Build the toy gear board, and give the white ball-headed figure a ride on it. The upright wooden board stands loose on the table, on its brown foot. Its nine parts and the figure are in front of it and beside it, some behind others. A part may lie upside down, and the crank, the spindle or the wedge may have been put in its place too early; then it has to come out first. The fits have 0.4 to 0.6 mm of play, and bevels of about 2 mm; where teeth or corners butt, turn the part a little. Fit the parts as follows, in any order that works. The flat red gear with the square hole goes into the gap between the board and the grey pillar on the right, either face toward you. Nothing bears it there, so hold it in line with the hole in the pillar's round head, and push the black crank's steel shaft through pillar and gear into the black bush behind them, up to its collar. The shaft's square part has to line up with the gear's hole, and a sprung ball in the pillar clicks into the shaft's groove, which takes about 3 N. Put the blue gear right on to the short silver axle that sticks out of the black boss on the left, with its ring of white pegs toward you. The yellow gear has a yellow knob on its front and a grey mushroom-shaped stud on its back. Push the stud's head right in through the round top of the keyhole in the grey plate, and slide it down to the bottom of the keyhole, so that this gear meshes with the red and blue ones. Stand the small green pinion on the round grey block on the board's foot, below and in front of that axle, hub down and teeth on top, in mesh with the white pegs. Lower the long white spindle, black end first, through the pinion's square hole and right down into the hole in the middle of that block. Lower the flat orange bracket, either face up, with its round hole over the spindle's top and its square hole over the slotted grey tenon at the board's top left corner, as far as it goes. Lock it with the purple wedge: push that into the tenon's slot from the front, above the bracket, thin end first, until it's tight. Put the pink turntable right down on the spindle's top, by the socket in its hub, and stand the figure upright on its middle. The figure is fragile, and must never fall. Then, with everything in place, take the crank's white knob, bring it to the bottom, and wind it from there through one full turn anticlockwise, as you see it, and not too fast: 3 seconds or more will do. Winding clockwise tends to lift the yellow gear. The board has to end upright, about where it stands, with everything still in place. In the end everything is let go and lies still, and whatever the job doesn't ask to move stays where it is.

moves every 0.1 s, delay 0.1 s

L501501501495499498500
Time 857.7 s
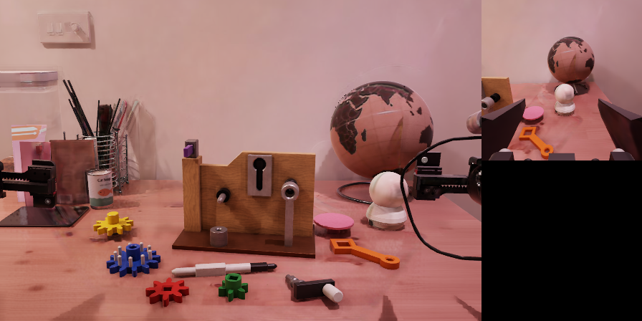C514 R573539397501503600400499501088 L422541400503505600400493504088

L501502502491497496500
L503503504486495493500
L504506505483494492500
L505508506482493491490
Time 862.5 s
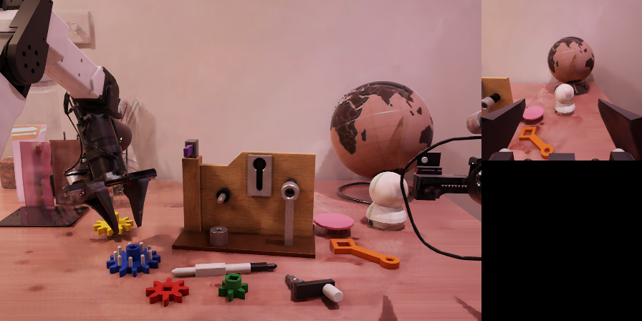C514 R573539397501503600400499501088 L452573421535586464429499430040

hold
L502509500
L504517500501500499500
L504517500
L503514501
L502513501
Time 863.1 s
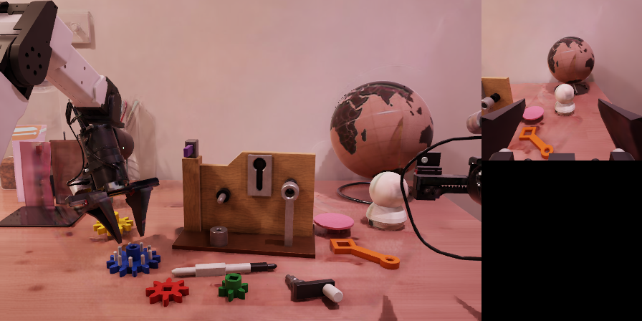C514 R573539397501503600400499501088 L453578421535586464428500430040

L501513500
L501511499
L501507500
L501507500
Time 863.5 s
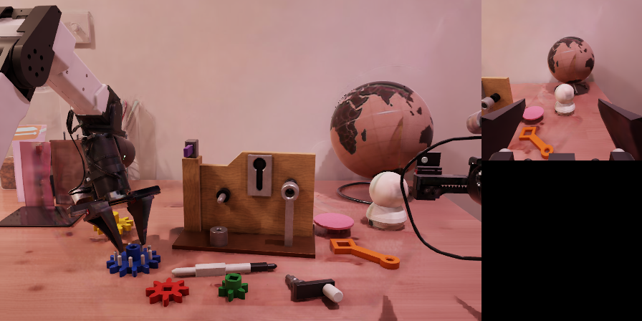C514 R573539397501503600400499501088 L454582420536586464428501430040

L501508500
L501509499
L501507499
L500504500
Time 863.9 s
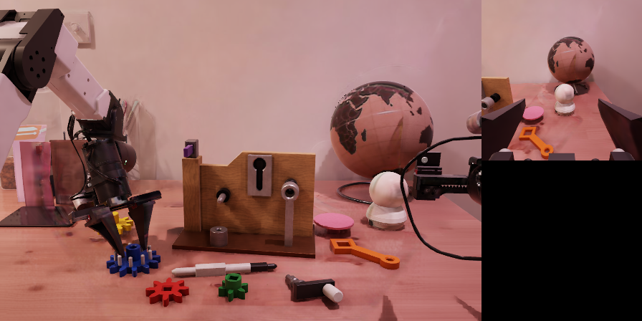C514 R573539397501503600400499501088 L454584420536586464428501430040

L500502500
L500501500500500500460
L500501500500500500460
L500501500500500500475
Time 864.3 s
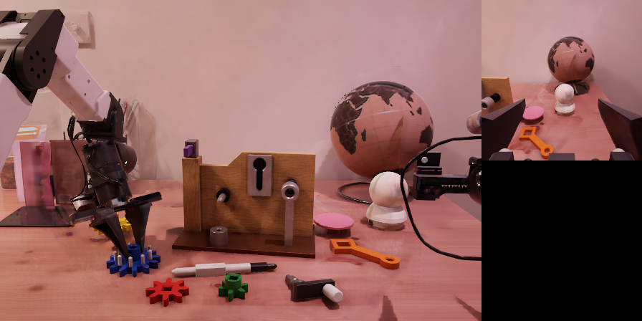C514 R573539397501503600400499501088 L454585420536586464428501430025

L500501500500500500477
L500501500500500500477
L500501500500500500477
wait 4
L501492500503499500490
L501483500506499499490
L505478502512499498490
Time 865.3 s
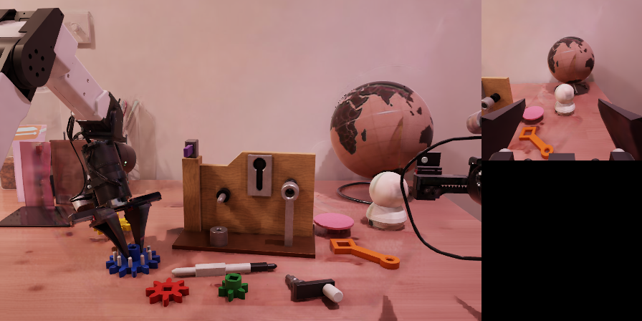C514 R573539397501503600400499501088 L454584420536587466429502430024

L509476504518499497490
L514480505521499496490
L517481507522498496490
L518482508522498495490
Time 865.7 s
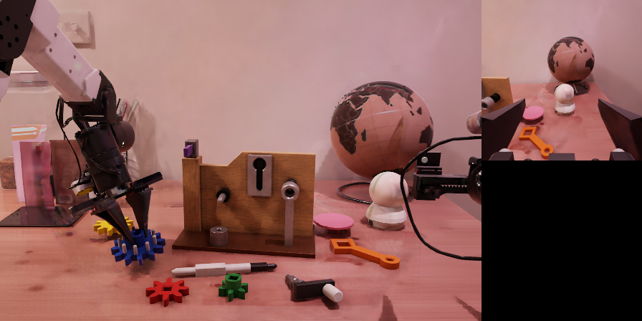C514 R573539397501503600400499501088 L457577419539591484430519431024

L518483509523498495490
L519484510523498495490
L519483511524498496490
L519483512524498496490
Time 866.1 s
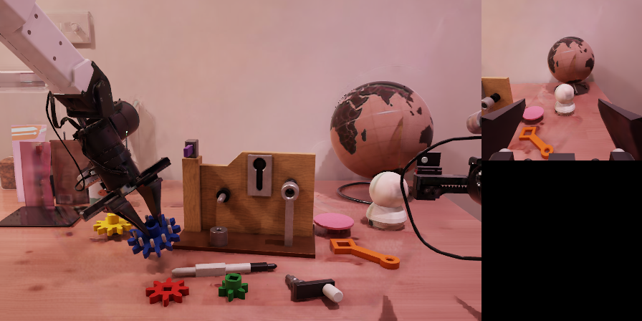C514 R573539397501503600400499501088 L464573420545589508433540438024

L519483513525498496490
L519483513525498496490
L519482514525497496490
L520482515525497495490
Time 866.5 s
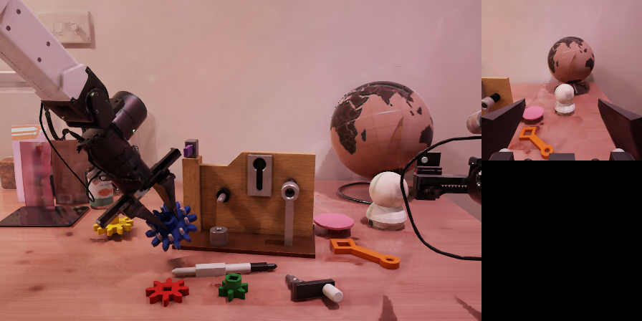C514 R573539397501503600400499501088 L471570421549581531436558450024

L520482514525497495490
L519482515526497495490
L519480515527497495490
L518481516527497494490
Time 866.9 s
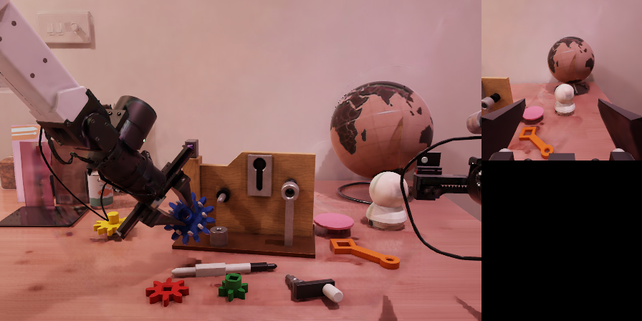C514 R573539397501503600400499501088 L479569422552568551440572466024

L518481516526498494490
L511483513518498496490
L510483512518498496490
L509486512518498496490
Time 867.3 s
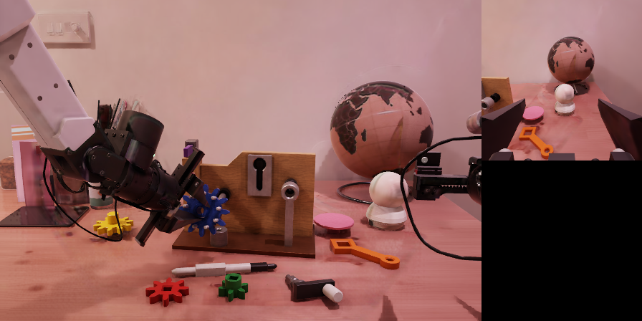C514 R573539397501503600400499501088 L484567425555552566444581483024

L510488511518498496490
L508485512517498496490
L506487511516498497490
L504489511515498497490
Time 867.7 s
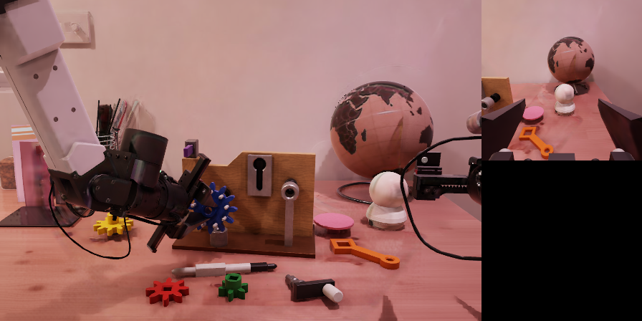C514 R573539397501503600400499501088 L487568427555539573447585495024

L504490510515499497490
L504489509513499497490
L502487506509499498490
L501486504506499498490
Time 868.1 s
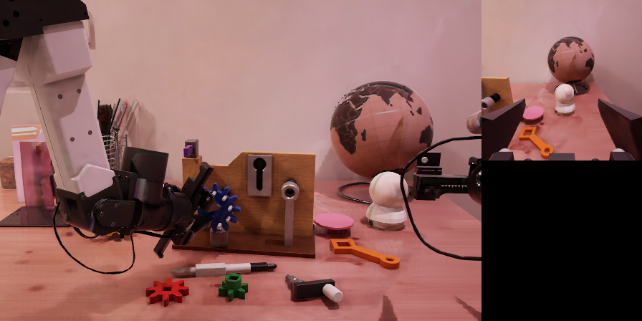C514 R573539397501503600400499501088 L489569429556530577449586504024

L500488504504499499490
L500489503504499499490
L500489503504499499490
L500492503503499499490
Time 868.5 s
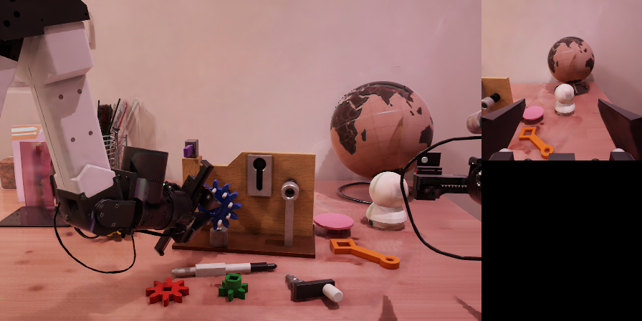C514 R573539397501503600400499501088 L489567430555528578449586505024

L500495502
L501497501
L501497501
L500498501
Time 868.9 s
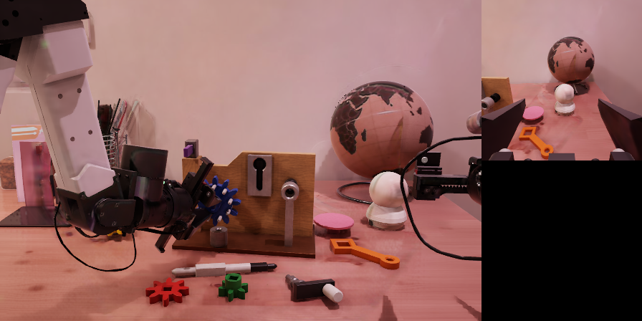C514 R573539397501503600400499501088 L489566430555526579450586507024

hold
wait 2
L501506505
L502512510
L501510508
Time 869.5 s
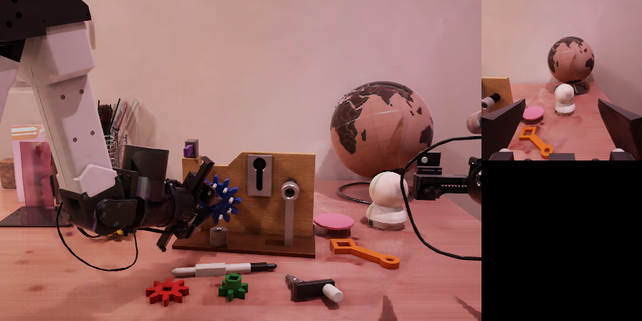C514 R573539397501503600400499501088 L489567432555526580450586507024

L501505509
L503501511
L502503508
L501503506
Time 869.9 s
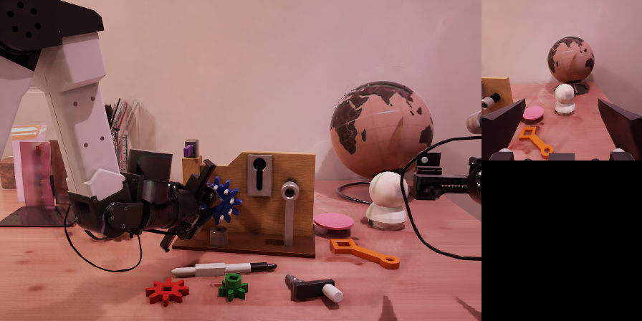C514 R573539397501503600400499501088 L489568436554525580450586507024

L501503506
L501502506
L501501506
L501501507
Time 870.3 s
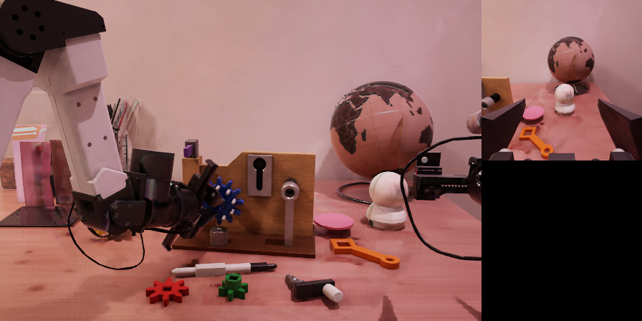C514 R573539397501503600400499501088 L490569438555526579450586507024

L500501509
L500500507
L500500504
hold
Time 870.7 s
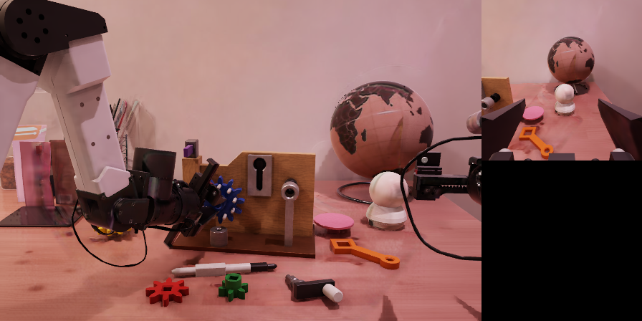C514 R573539397501503600400499501088 L491569440555526579450586507024

hold
hold
L500500505
L500500508
L501500507
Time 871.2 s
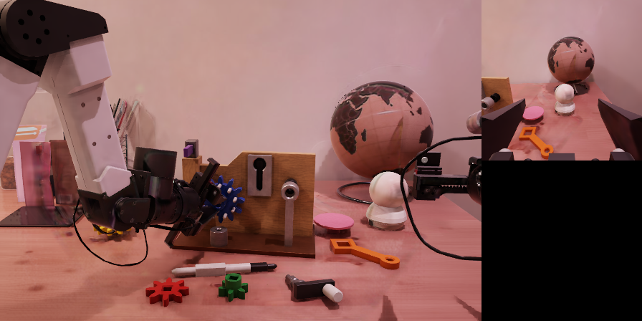C514 R573539397501503600400499501088 L491569441555526579450586507024

L501499507
L500499508
L500499505
L500498504502500499490
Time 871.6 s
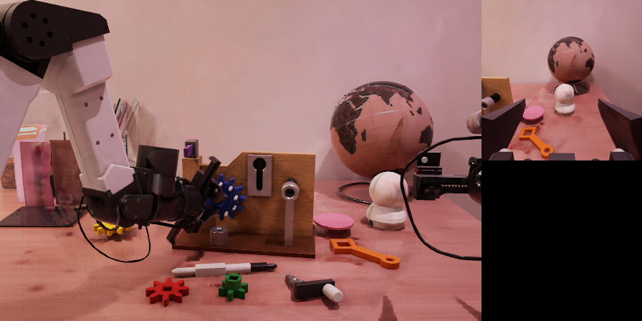C514 R573539397501503600400499501088 L491569443555526579450586507024

L498497505
L499496504
L500497503
L500497503
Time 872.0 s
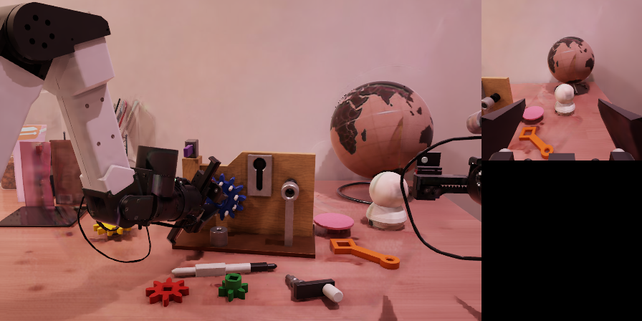C514 R573539397501503600400499501088 L491569444556526579450586508024

L500497503
L499497503
L499497503
L499497503
L499497502
L499497502
L499497502
L499497502
L499497502
L499498502
L499498502
L500499501
L500499501501499500514
L499499501500499500514
L499499500500500500512
L500501498
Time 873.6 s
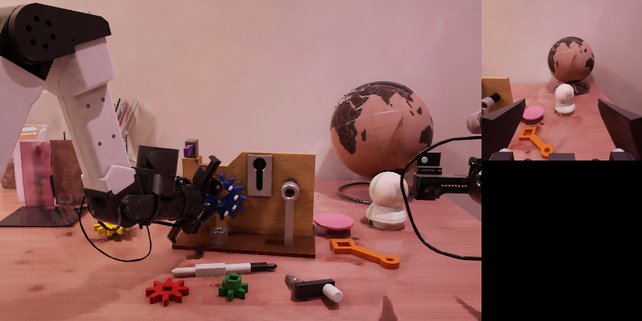C514 R573539397501503600400499501088 L491568445556525579450586508035

L499502498
L499502498
L499502498
L500502498
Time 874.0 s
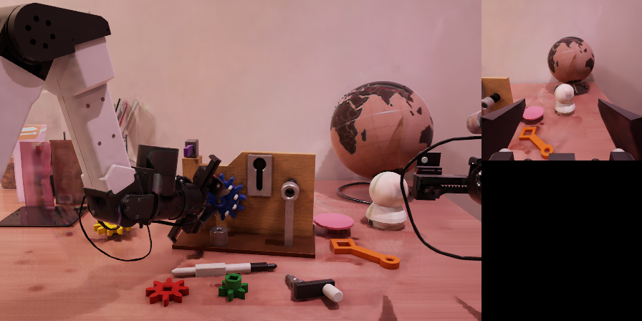C514 R573539397501503600400499501088 L491568445556524579451586508036

L501503498
L501503498
L501503498
L501503498
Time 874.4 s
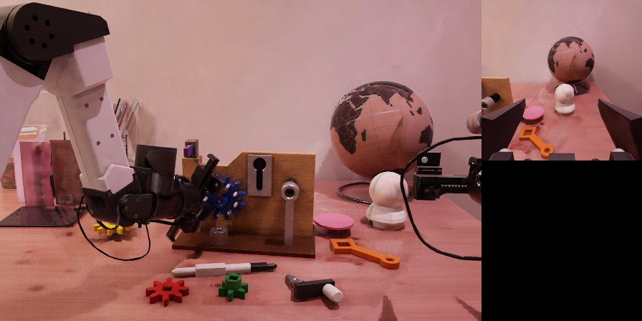C514 R573539397501503600400499501088 L491568445555524580450586508037

L501503498
L501502498
L501502499
L501502499
L501502499
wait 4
R494504500495498499500 L492497489
R489508499490496499500 L485494477
R480516498485495498500 L483492472501501506500
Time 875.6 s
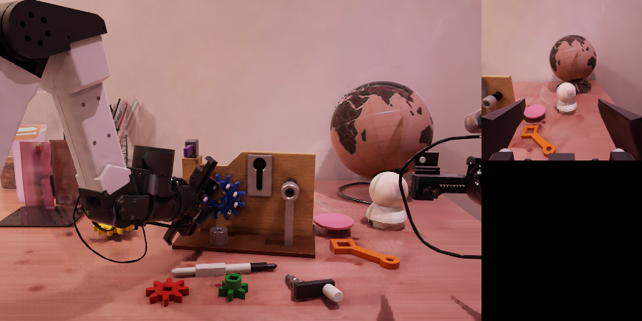C514 R571539397498506600400499498088 L489568442555526579450586507037

R473523498483495497500 L484493472501503511500
R481519498487498498500 L490497481501503511500
R484517499489499498500 L492503480500503512500
R478519499488498498500 L491505475500504515500
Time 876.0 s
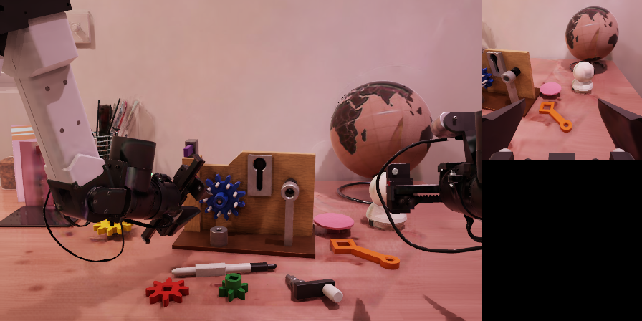C514 R561546396491525596400501490088 L483566433555531578441580509037

R477518498489497499500 L491504476500504514500
R478516499490498499500 L491505477500504515506
R475518500489498499500 L491507475500504516506
R475518500489497500500 L491506476500503515500
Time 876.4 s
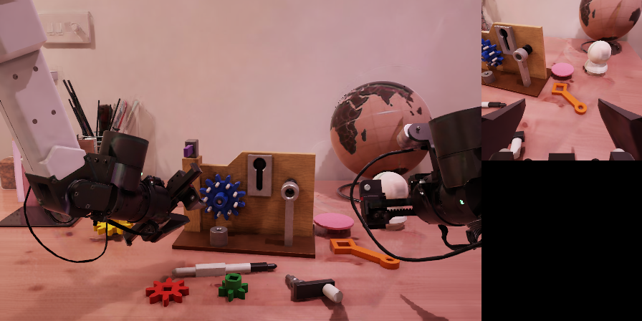C514 R552554396487541590401502484088 L480567423553540574429569513041

R476518500489498500500 L491507476500503515500
R473520500488497500500 L491508475500503516500
R474520500489497499500 L491508477500503515500
R474521500489497500500 L490509477500504515500
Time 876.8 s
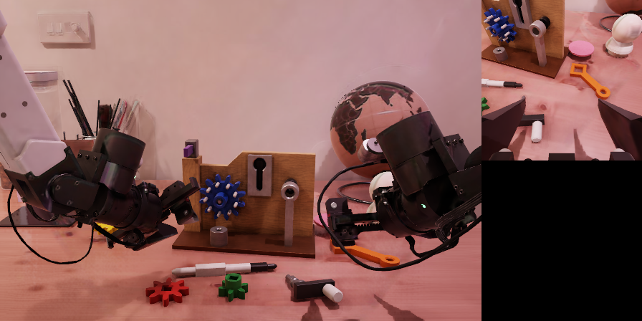C514 R542563395483555582402501479088 L477569414549550572418555518042

R472523500488496500500 L490509476500504516500
R474522500489496500500 L492508477500503515500
R477524501488496500500 L491510477500503515506
R479528502487495499500 L490511477500503516506
